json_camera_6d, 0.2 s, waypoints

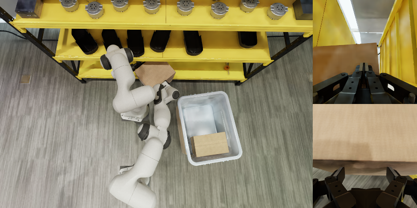R 47 -163 1531, -32 -29 90, 75 -65 6, 75. L -121 -405 1572, 90 -41 16, 4 -29 -96, 1. Camera 1648, 0 -23 -97
{"right": {"position": [0.047, -0.163, 1.531], "rotation": [-0.572, -0.701, -0.426, 0.754, -0.654, 0.062], "gripper": 0.075}, "left": {"position": [-0.121, -0.405, 1.572], "rotation": [-0.438, -0.866, 0.241, 0.042, -0.287, -0.957], "gripper": 0.001}}

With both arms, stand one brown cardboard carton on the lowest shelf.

{"right": {"position": [0.020, -0.165, 1.541], "rotation": [-0.542, -0.715, -0.443, 0.763, -0.639, 0.099], "gripper": 0.076}, "left": {"position": [-0.119, -0.406, 1.590], "rotation": [-0.427, -0.874, 0.231, 0.061, -0.283, -0.957], "gripper": 0.000}}
